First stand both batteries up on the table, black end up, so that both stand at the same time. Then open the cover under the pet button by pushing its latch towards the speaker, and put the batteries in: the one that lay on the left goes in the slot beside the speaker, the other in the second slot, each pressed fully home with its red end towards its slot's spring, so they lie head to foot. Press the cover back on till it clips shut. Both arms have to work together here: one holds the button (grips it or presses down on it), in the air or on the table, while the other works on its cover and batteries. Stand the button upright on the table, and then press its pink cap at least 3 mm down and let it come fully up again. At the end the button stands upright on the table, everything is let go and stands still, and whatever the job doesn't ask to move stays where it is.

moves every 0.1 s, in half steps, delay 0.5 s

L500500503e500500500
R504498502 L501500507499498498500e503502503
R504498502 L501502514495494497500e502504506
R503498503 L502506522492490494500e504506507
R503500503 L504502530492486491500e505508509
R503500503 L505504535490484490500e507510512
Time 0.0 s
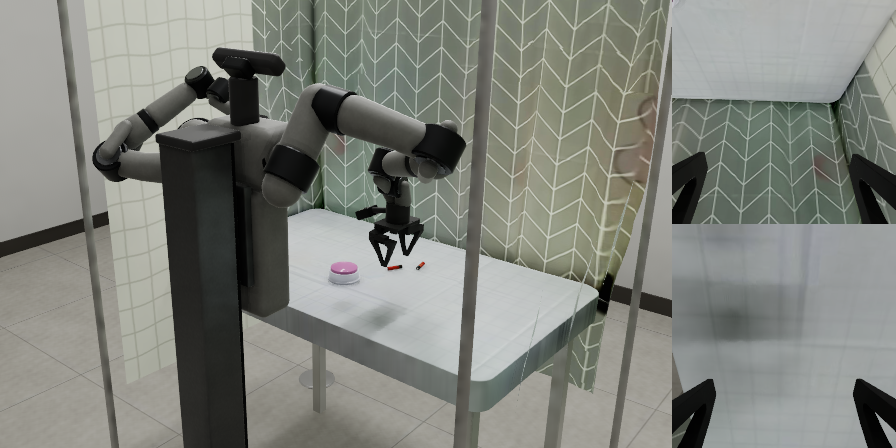C520 R536677663498600499561502579089e549590588 L453626728534582545421499562089e368622687

L507506541488484489500e510510515
L507508546488482489500e511512517
L510512546485480489500e512514518
L515514547484480487500e514514520
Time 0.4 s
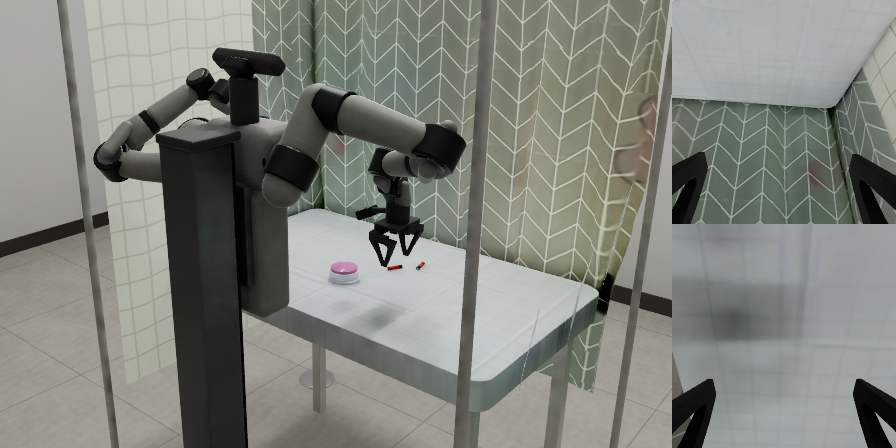C520 R536677663498600499561502579089e549590588 L453628732533584543418503557089e368623688

L517516548484480487500e515514521
L523518546483480486500e518514522
L528522544483480486500e520516525
L534524542483480488500e524514527
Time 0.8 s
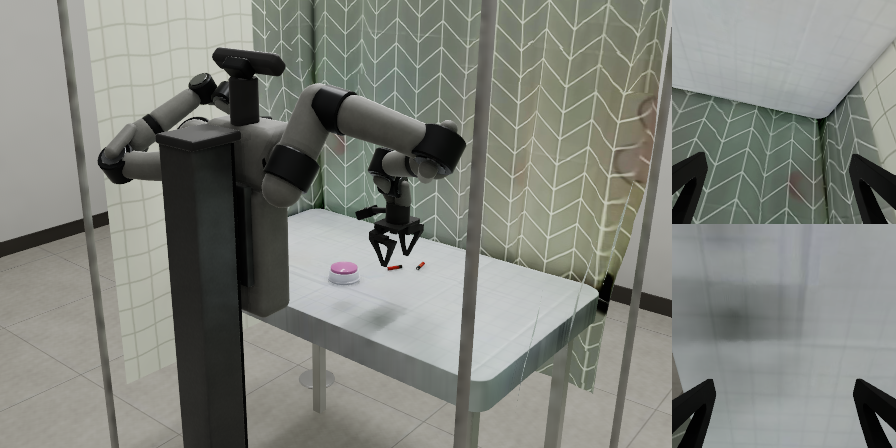C520 R536677663498600499561502579089e549590588 L454632741533586539412514545089e370625691

L539526538483482488500e526514528
L545526533484484490500e529512528
L550528526482486491500e530510530
L555526520484488493500e531508529
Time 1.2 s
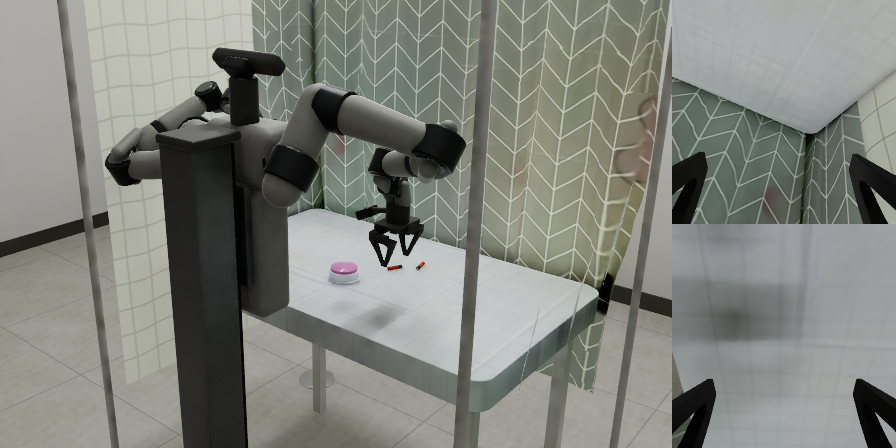C520 R536677663498600499561502579089e549590588 L459640751534589531407526527089e374628696

L558526514486488493500e533508527
L563526505488490495500e534506526
L567526497489492496500e536504528
L569522492490494498500e536500528
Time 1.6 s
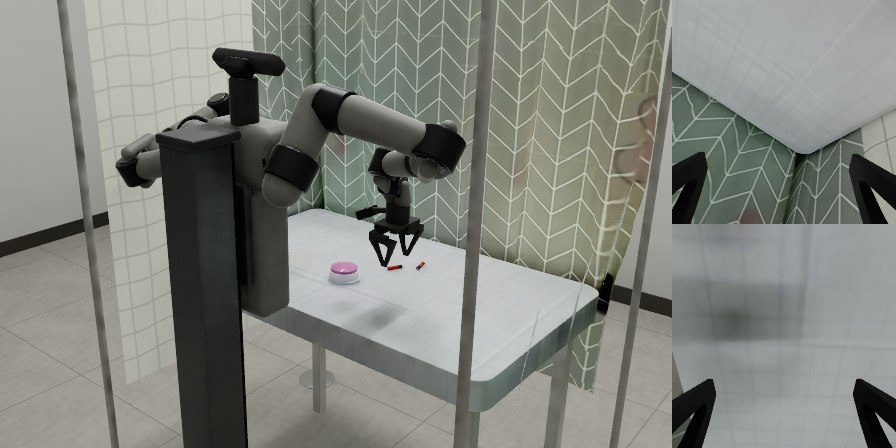C520 R536677663498600499561502579089e549590588 L466648756535591524406532514089e379630701

L568520488492496496500e537498526
L564516483493498498500e535496523
L562516478496500501500e535494523
L561514473498502501500e535494520
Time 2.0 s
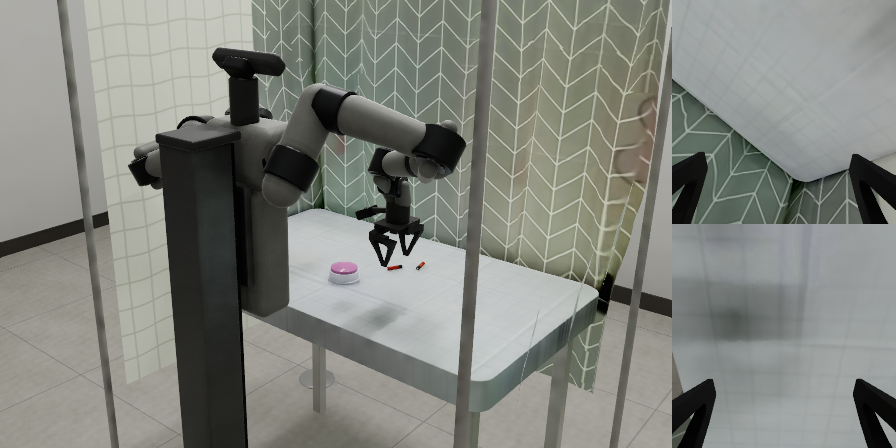C520 R536677663498600499561502579089e549590588 L477656757534592517406534504089e385632706

L556510474498502501500e532492517
L551508474e530492517
L545506476500502500500e526492515
L538504474501502502500e523492512
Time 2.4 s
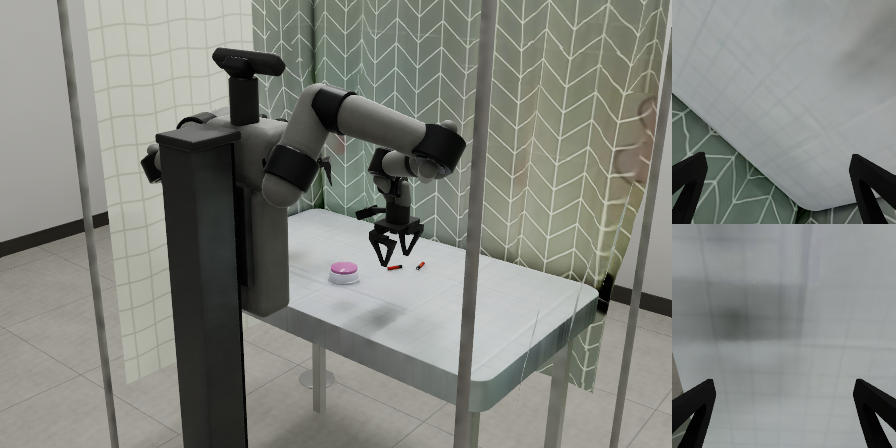C520 R536677663498600499561502579089e549590588 L489664752532594512406533500089e391631710

L533502478e522492511
L529500481503502500500e518494509
L521498485e514494507
L514496491e509496505
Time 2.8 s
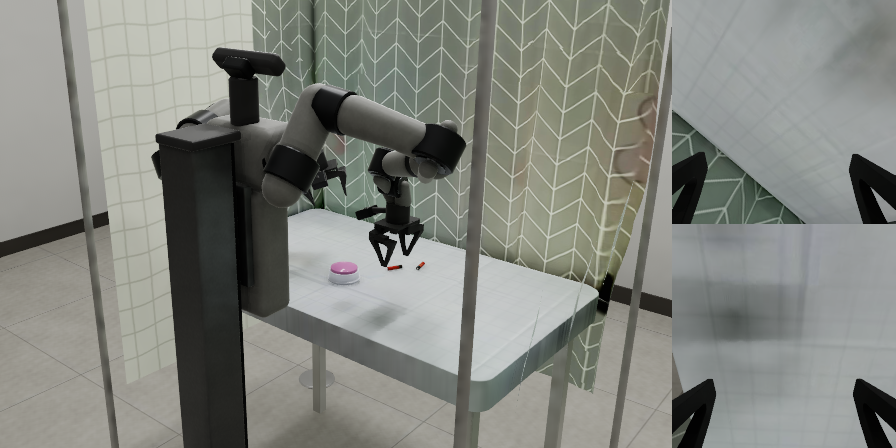C520 R536677663498600499561502579089e549590588 L499668746530595510405530501089e397630713

L509494498e505498503
L506494498
L506494498
L506494498
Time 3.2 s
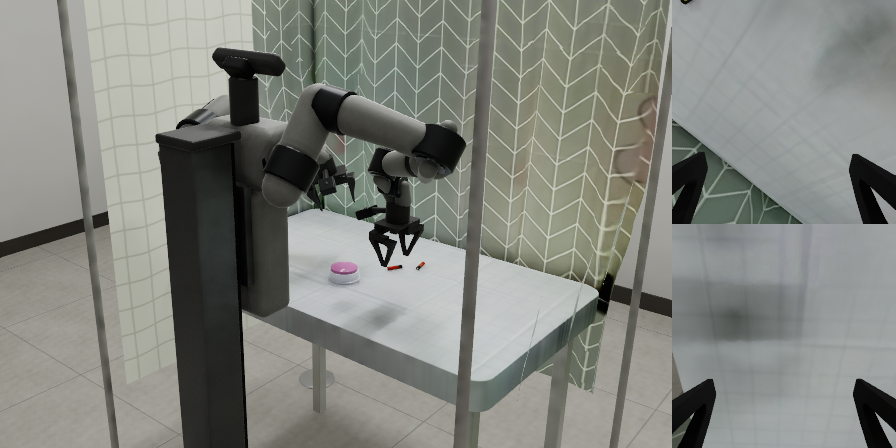C520 R536677663498600499561502579089e549590588 L503670743529595511404529502089e399629715

L506494498
L506496498
L503498497
hold
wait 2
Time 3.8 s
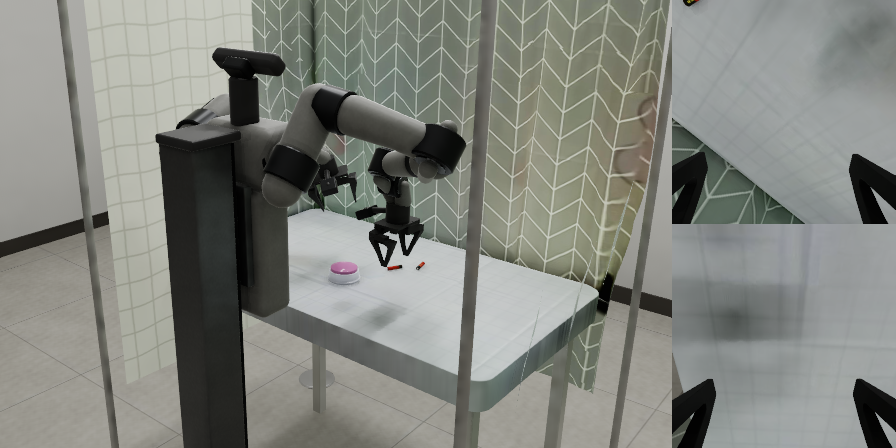C520 R536677663498600499561502579089e549590588 L503669743529595512404529502089e400629715

R503506523500484500460
R507512546500468500460
R511516566502464499460
R507516572502468499472
R505516566500472500488e509516555
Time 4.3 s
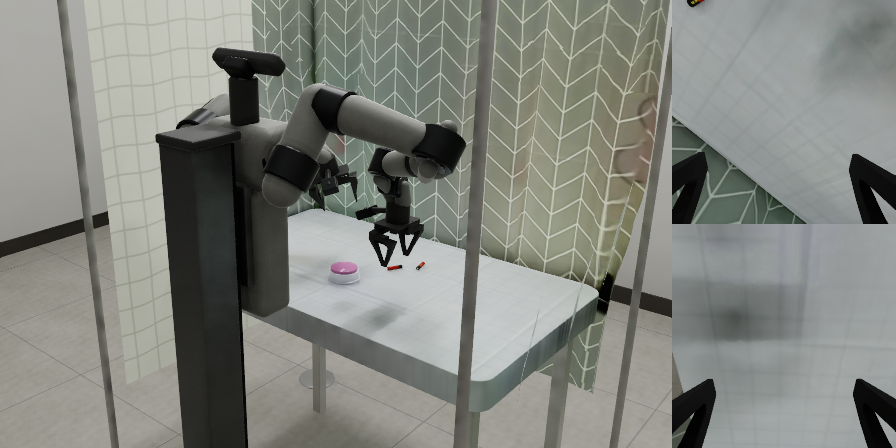C520 R536677664497600499560502580082e549590590 L504669743530595511404530502089e400629715

R507512572502472499500e506516557
R509512573502472499500
R505514569502474499500
R506514570502472499500
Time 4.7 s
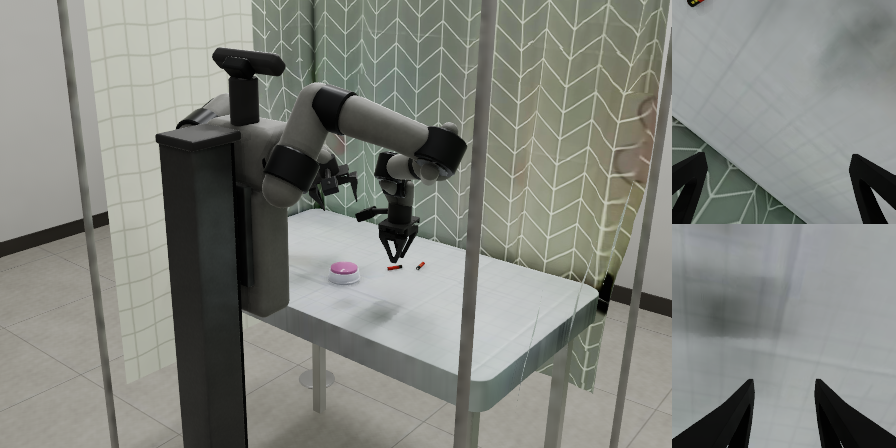C520 R538681675497600499542502591028e550593596 L504669743530595511404530502089e400629715

R503520570500470500500
R502520566500474500500
R502520566500474500500
R503522570500472500500
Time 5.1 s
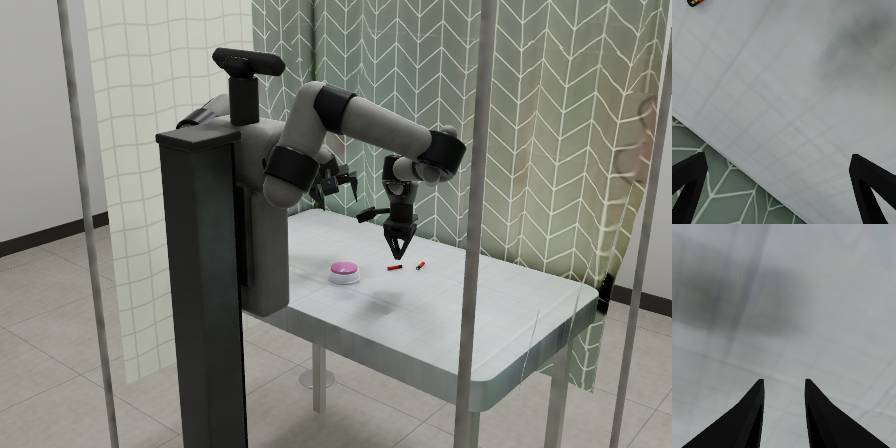C520 R541683687499600499527501596026e551597605 L504669743530595511404530502089e400629715

R503520567500474500500
R499520565500472500500
R501520561500470500500
R500518554500474500500
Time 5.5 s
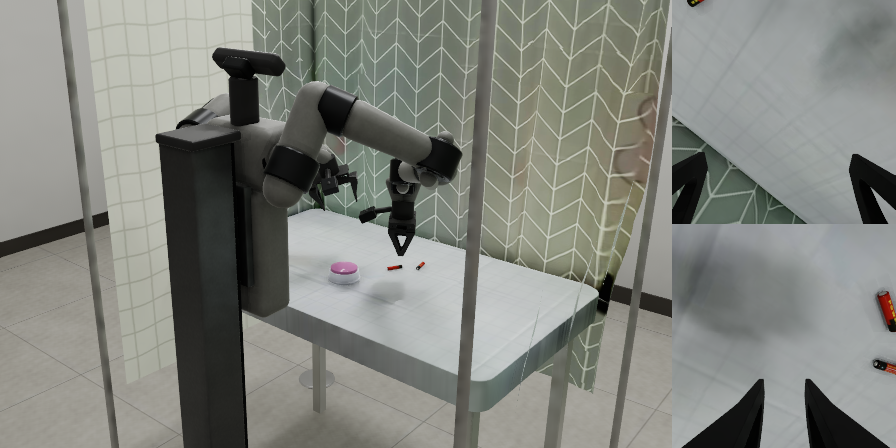C520 R542687699499600499508501600026e551602616 L504669743530595511404530502089e400629715

R496510529498486501500
R495512522498488501500
R501514523500484500500
R500516526500484500500
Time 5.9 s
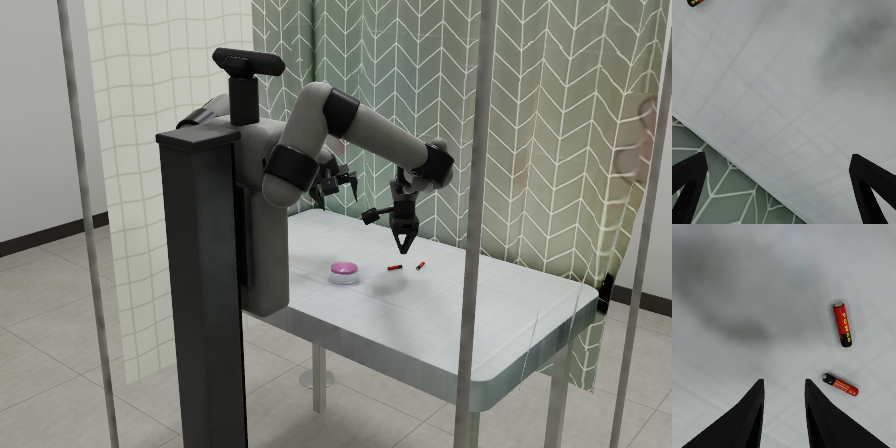C520 R545691712500600500488500599026e548608626 L504669743530595511404530502089e400629715

R495512522501486502500
R497508521501490502500
R498508517501492502500
R497506513502494499500
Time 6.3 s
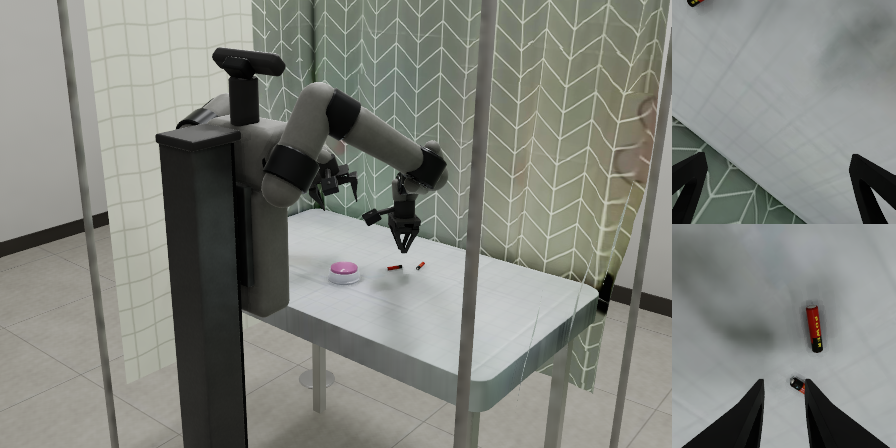C520 R546693718500600499477501597026e546610633 L504669743530595511404530502089e400629715

R495508507
R495512504
R498514501
R497514500
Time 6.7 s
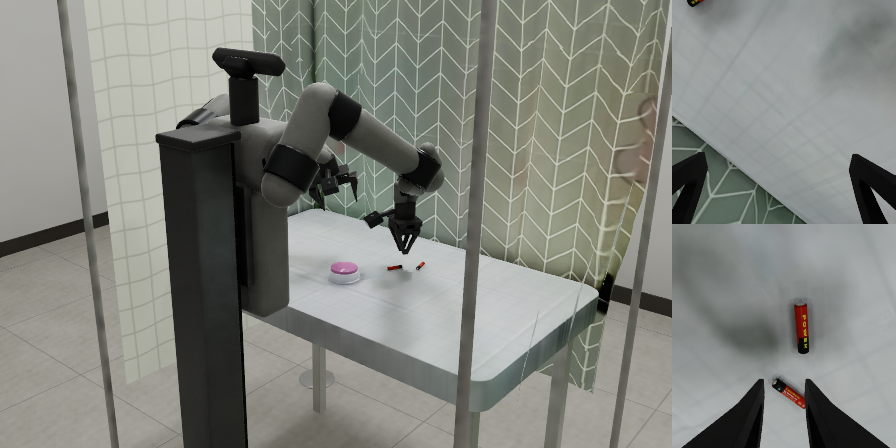C520 R546695721500600499470501595026e544612637 L504669743530595511404530502089e400629715

R496508501
R497504503
R497504503
hold
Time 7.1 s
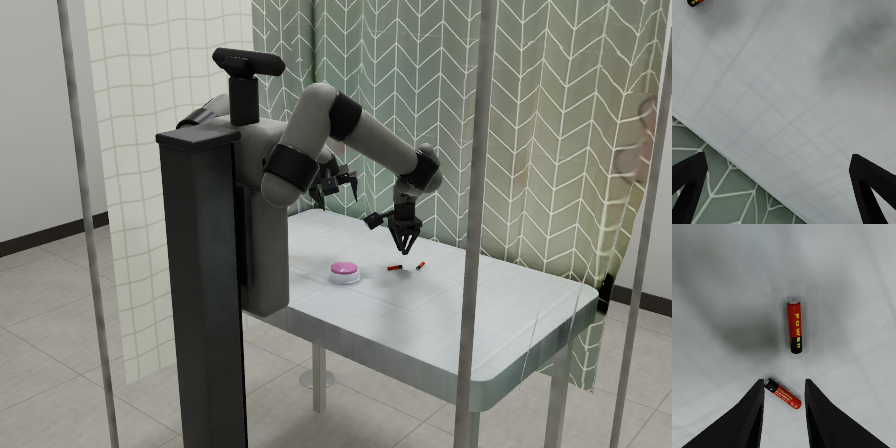C520 R546696722500600499469501595026e543613638 L504669743530595511404530502089e400629715

hold
hold
hold
hold
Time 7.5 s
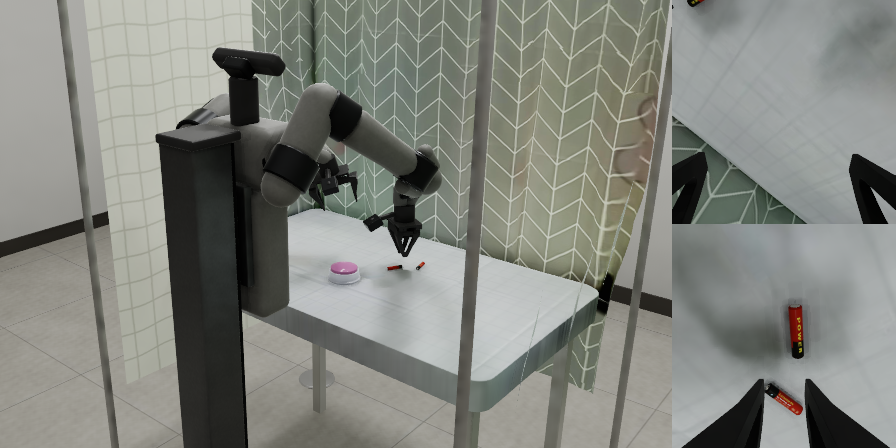C520 R545697722500600499469501595026e543614639 L504669743530595511404530502089e400629715

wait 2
R488508507501490502500
R475516513501482502500
R478526511500488503500
R487528506
R500532500
R500532497
R497524500
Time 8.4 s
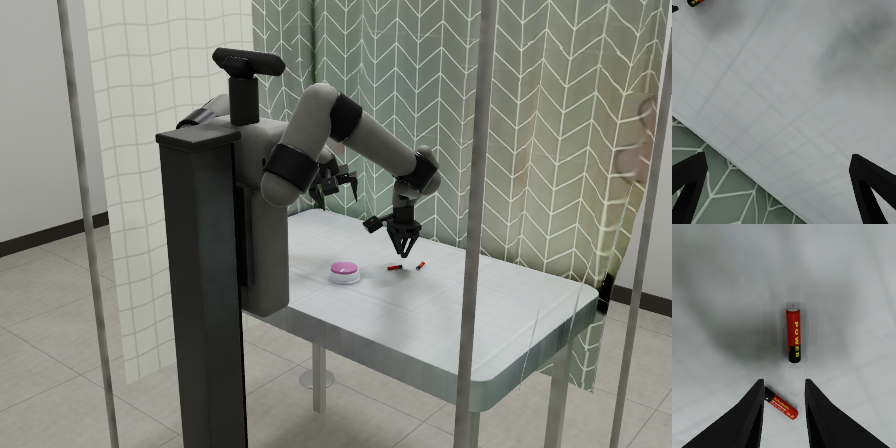C520 R544699723500600500463500593026e542615640 L504669743530595511404530502089e400629715

R497516503
R500508503
R498504501
R498502501500500500482
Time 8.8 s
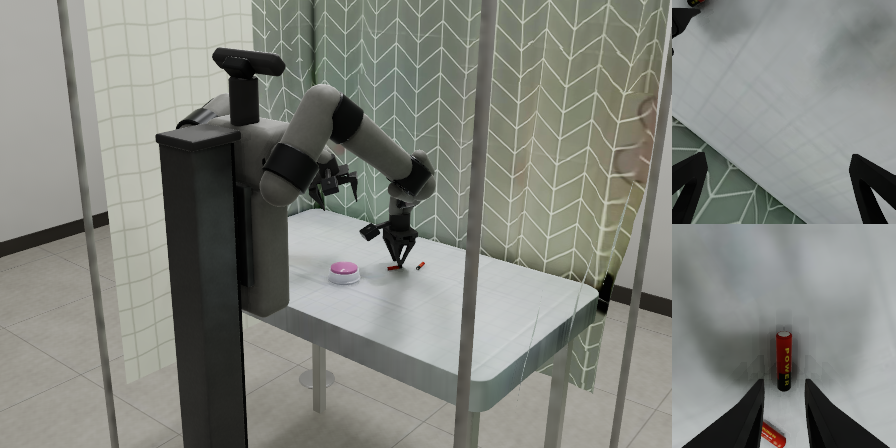C520 R543705723500600499461500592026e539617642 L504669743530595511404530502089e400629715

R501500502500500500482
R500500500500500500491
hold
hold
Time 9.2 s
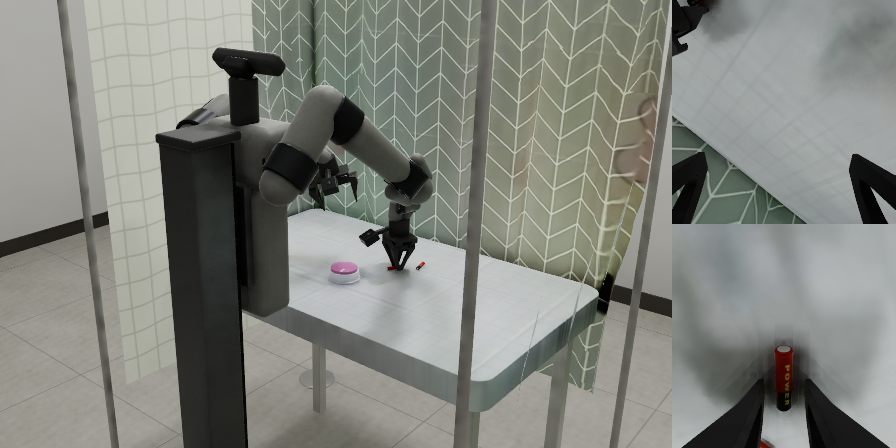C520 R542708724499600500461500592021e538619643 L504669743530595511404530502089e400629715

hold
R500490500
R500482500
R503476497500514500500
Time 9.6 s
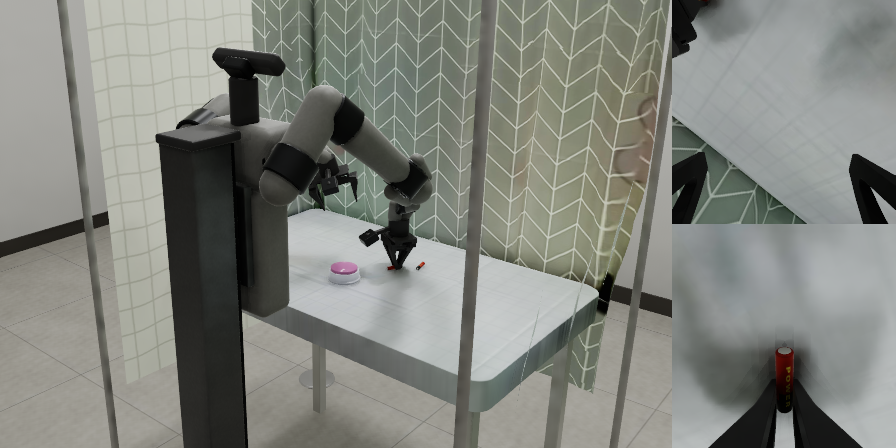C520 R542708724499600500461500592010e539619643 L504669743530595511404530502089e400629715

R509474492499530498500
R518478478499538498500
R523482468499538498500
R528490461499538498500
R528492461499538498500
R522496461497536500500
R519500461498536501500
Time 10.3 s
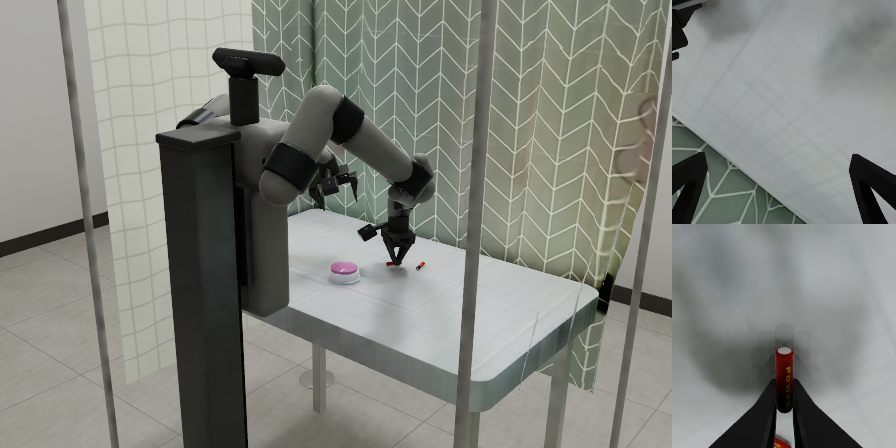C520 R542704723499600501477499597010e541618639 L504669743530595511404530502089e400629715

R519504461498538501500
R518510462498536501500
R510508474498522501500
R505508481498520501500
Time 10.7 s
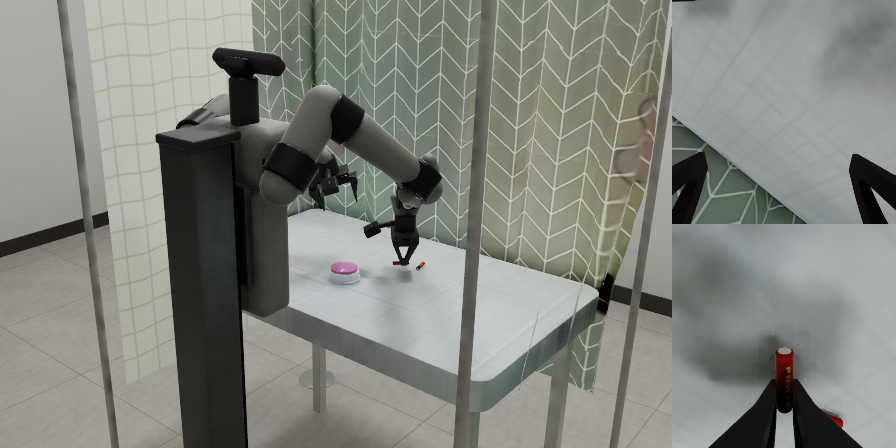C520 R547702717500600501503499600010e545617632 L504669743530595511404530502089e400629715

R503508482498522501500
R505510481500522503500
R501508486500514503500
R500508490498518501500
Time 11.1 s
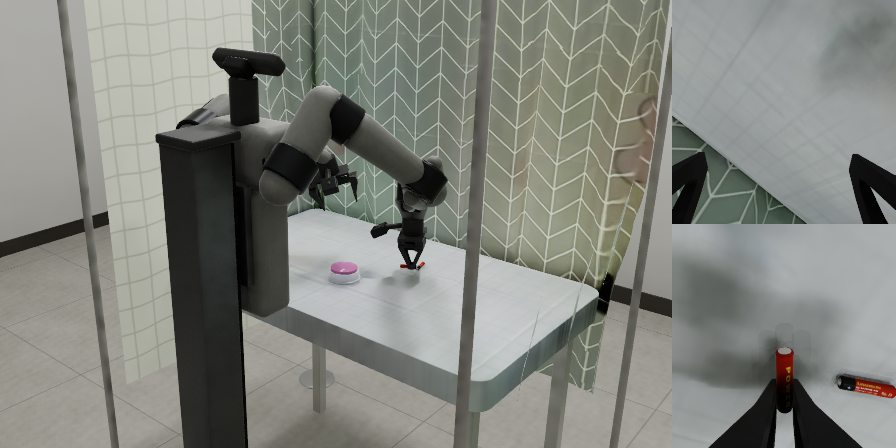C520 R551703710501600500526500597010e547617627 L504669743530595511404530502089e400629715

R499508496500522500500
R496508498501524502500
R490508503503512503500
R489506506
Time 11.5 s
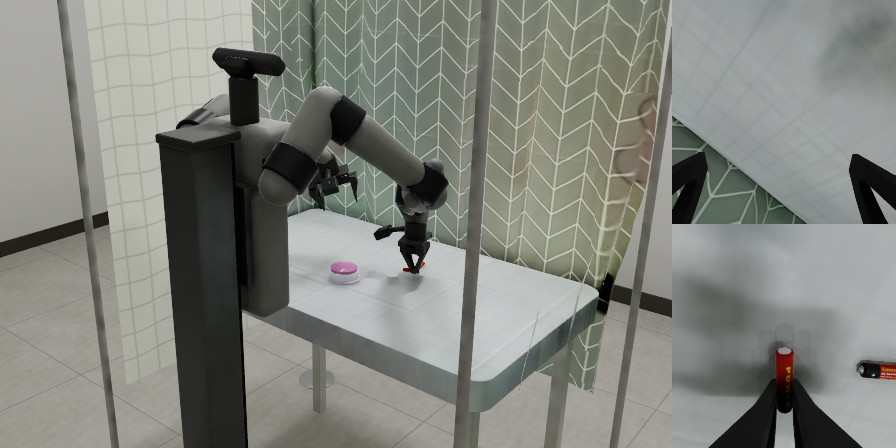C520 R553705707500600499540501592010e547618625 L504669743530595511404530502089e400629715

R494506505
R495504504
R497500505501500502517
R498498504500500500517
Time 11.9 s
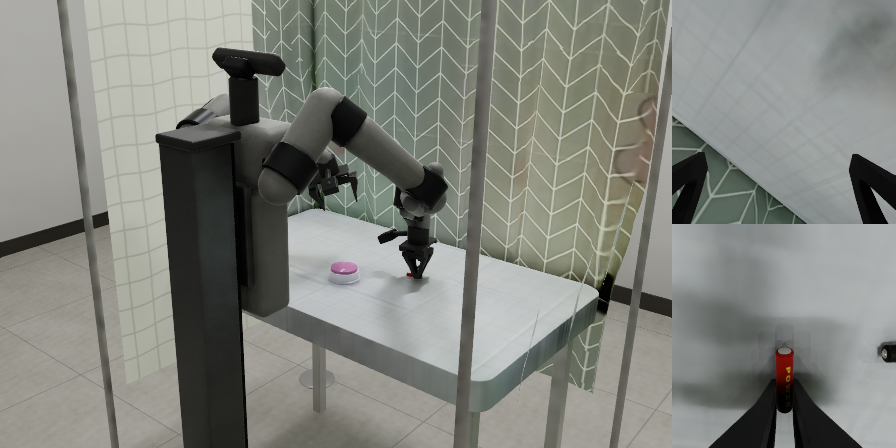C520 R554707706501600499551501586010e546619625 L504669743530595511404530502089e400629715

R500498503500500500512
hold
hold
hold
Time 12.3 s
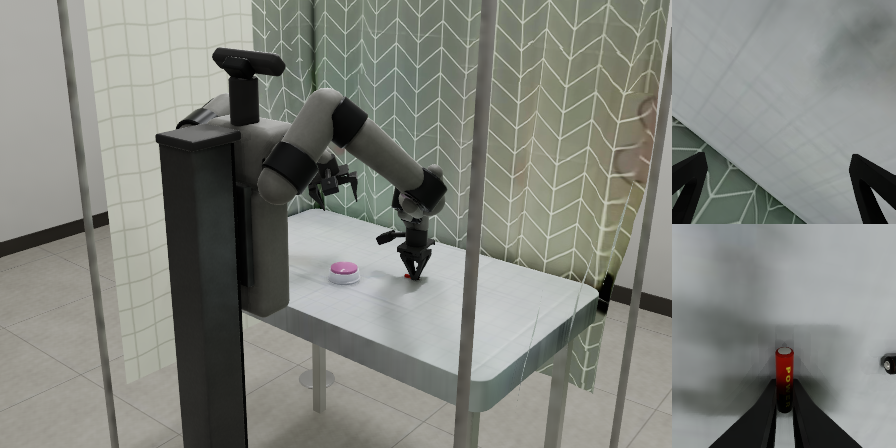C520 R552708706500600499551500586014e546620625 L504669743530595511404530502089e400629715

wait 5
R500494500507500515500
R500486500516500529500
R515480490521502535500
R516486479518502534500
R515486480518502534500
R514486483519502536500
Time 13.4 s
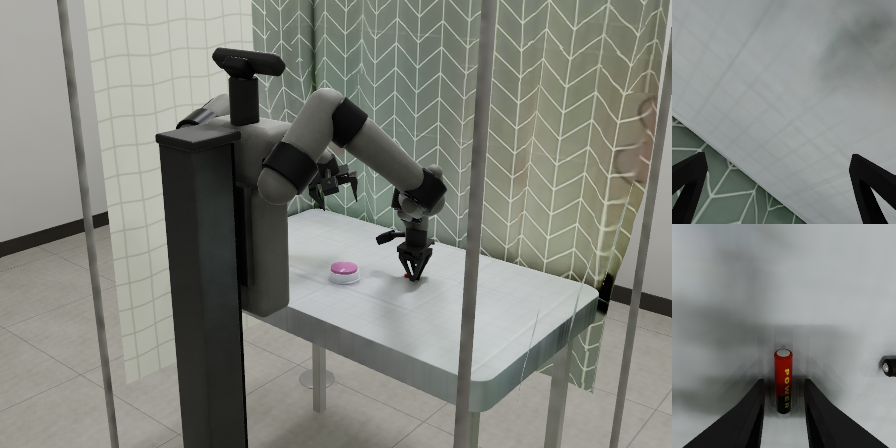C520 R551706708493600503550501587025e547621623 L504669743530595511404530502089e400629715

R519488482518502534500
R522494474515502534500
R518494478516500536500
R518492480519500536500
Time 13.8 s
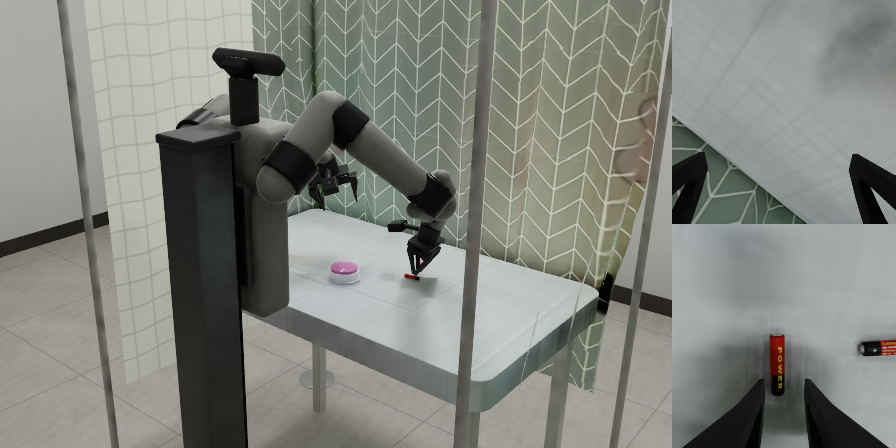C520 R553702707472595516550500587025e549621617 L504669743530595511404530502089e400629715

R511498485519502536500
R498502491519500536500
R487508500511498522500
R485510504502500509500
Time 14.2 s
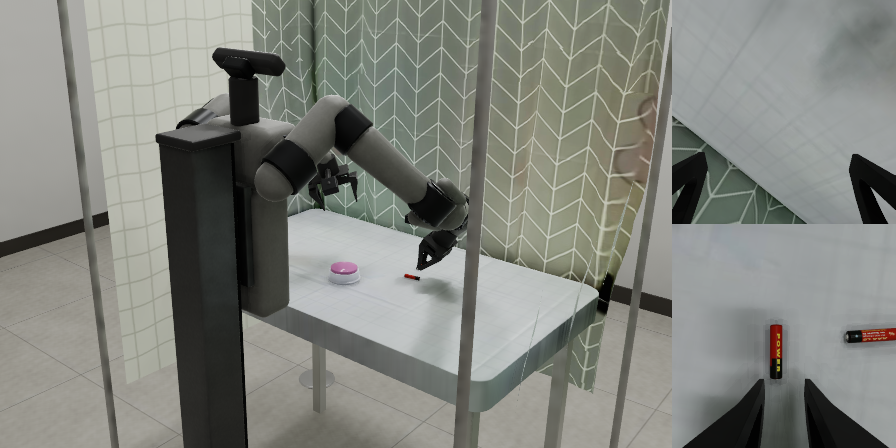C520 R559698704448580530550500586025e549625612 L504669743530595511404530502089e400629715

R485506507
R489504506
R491502505
R493500504
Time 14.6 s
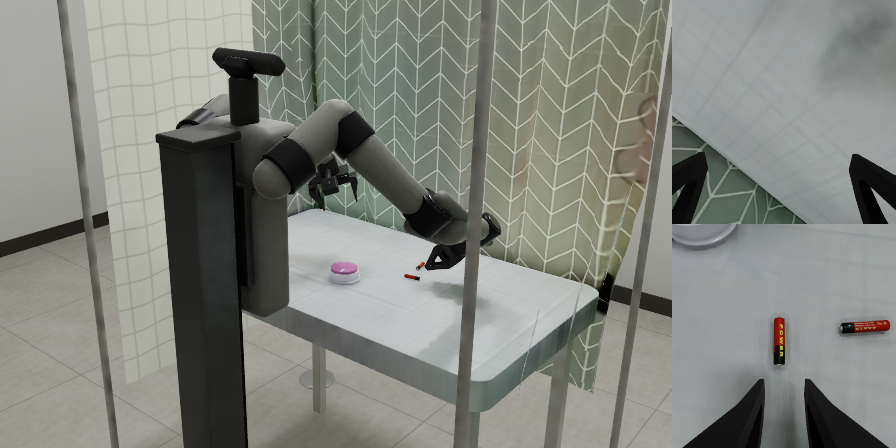C520 R560698702435566538551501586025e547630613 L504669743530595511404530502089e400629715

R496500501
R496502501
R496502501
R496500501
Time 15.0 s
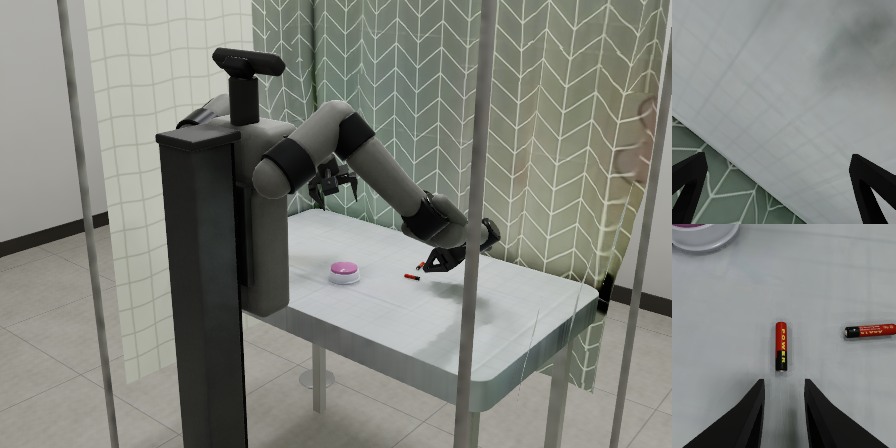C520 R559699703435566538551501586025e547631614 L504669743530595511404530502089e400629715

hold
hold
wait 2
R484520506
R468538511502498499500
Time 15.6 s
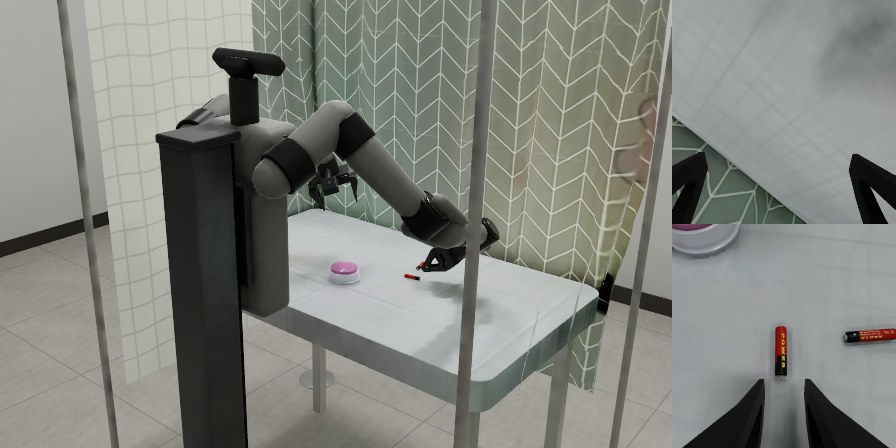C520 R558699704434565538551501586025e547631614 L504669743530595511404530502089e400629715

R460542512
R468532511
R486518509
R491512508
R494508505
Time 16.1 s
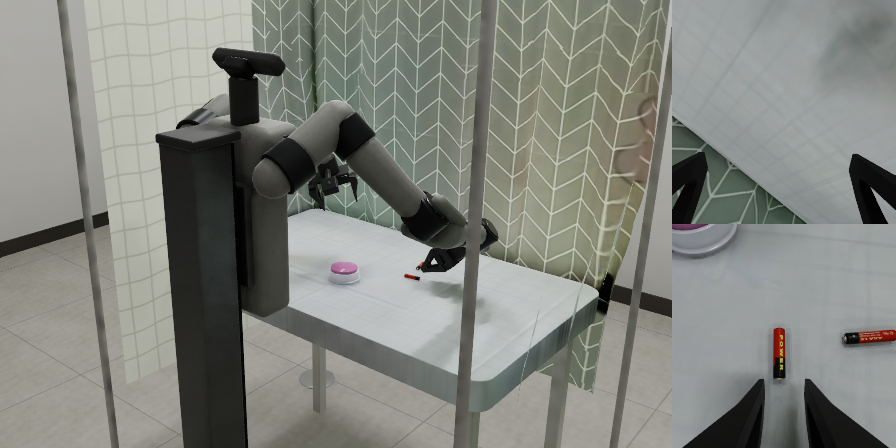C520 R555703705435566538551500586025e546633614 L504669743530595511404530502089e400629715

R496506501
R499506498500500500482
R499504498500500500482
R500504497500500500492
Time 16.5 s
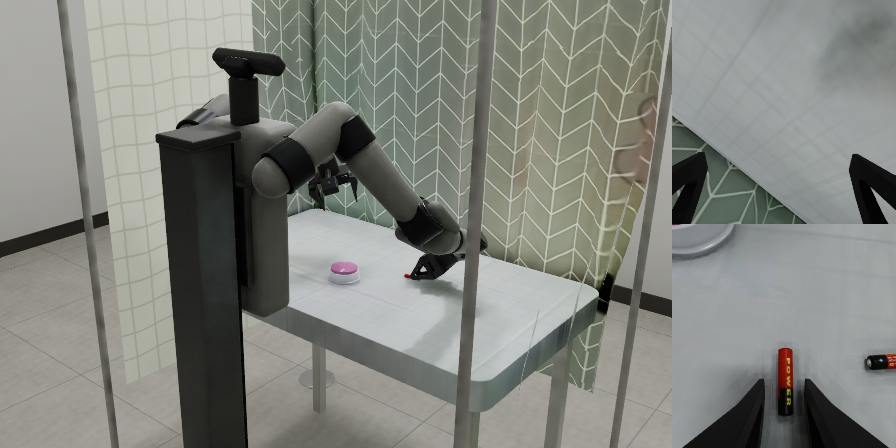C520 R551706707434565538550500586025e544635616 L504669743530595511404530502089e400629715

hold
hold
hold
R500492497
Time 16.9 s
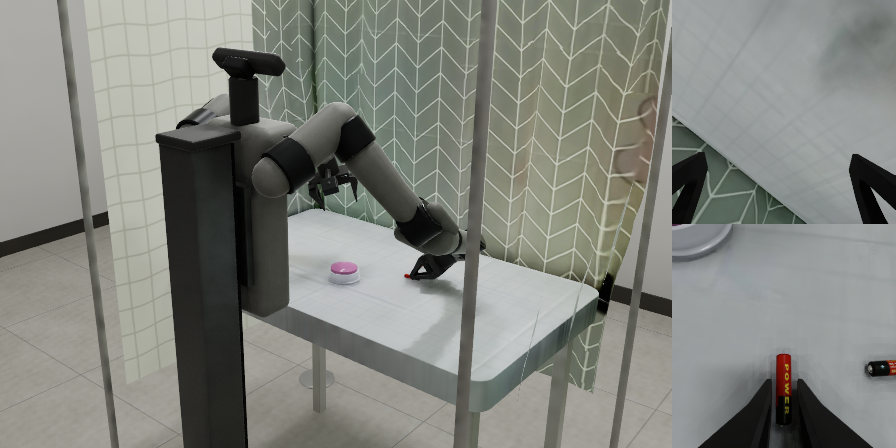C520 R551706707434565538550500586009e544635616 L504669743530595511404530502089e400629715

R500482500
R499478498499492486500
R507476499500486472500
R514470499502482462500
